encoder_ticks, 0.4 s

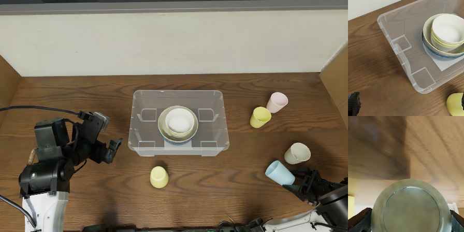R joints -67 113 68 -71 -37 52, 187 -436 62, 42 56 -71, -77 63 4, 61. L joints 8 60 67 -53 29 27, 290 213 287, 67 -38 -64, -49 -87 0, 92. Camera 21 20 883, 49 -2 -87, -3 -100 1
1287,3329,2818,1236,1623,2644,61,2136,2734,2809,1450,2377,2352,92

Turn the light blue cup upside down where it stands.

1287,3308,2832,1234,1626,2644,57,2136,2734,2809,1450,2377,2352,93
